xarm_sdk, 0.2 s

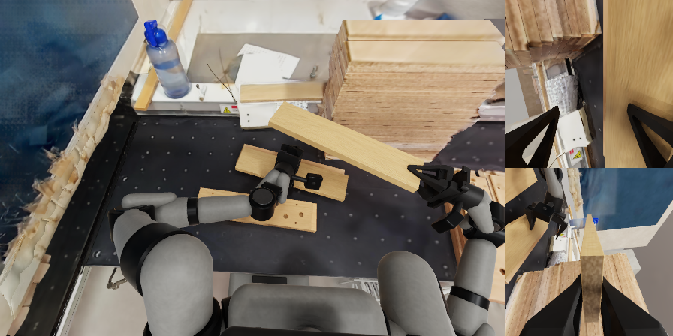R 316 -283 262, 46 89 5, 5 -8 100, 18. L 438 -38 101, 75 -38 -54, -52 16 -84, 88. Camera 43 61 738, 49 4 -87, 5 -100 -2
right.set_servo_cartesian([316.1, -282.6, 262.0, 87.4, -4.7, 152.7])
right.set_gripper_position(172)
left.set_servo_cartesian([437.7, -37.5, 101.3, -122.5, -4.3, -113.8])
left.set_gripper_position(830)

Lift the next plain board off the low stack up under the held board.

right.set_servo_cartesian([316.1, -282.7, 265.0, 86.9, -4.5, 153.0])
right.set_gripper_position(0)
left.set_servo_cartesian([425.2, -29.1, 86.5, -127.8, -4.5, -112.9])
left.set_gripper_position(850)
